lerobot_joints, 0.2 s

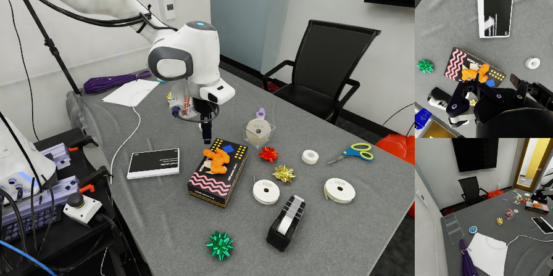R joints -13 27 -15 -112 9 138 -1, 545 -282 140, -2 -1 -100, 57 82 -2, 88. Camera 258 -721 611, 40 61 -68, 81 -59 -5
{"j1.pos": -13.5, "j2.pos": 26.6, "j3.pos": -14.7, "j4.pos": -112.3, "j5.pos": 9.1, "j6.pos": 137.9, "j7.pos": -0.8, "grip.pos": 100}

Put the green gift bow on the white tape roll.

{"j1.pos": -16.9, "j2.pos": 25.9, "j3.pos": -14.5, "j4.pos": -113.2, "j5.pos": 10.5, "j6.pos": 138.6, "j7.pos": -5.5, "grip.pos": 100}
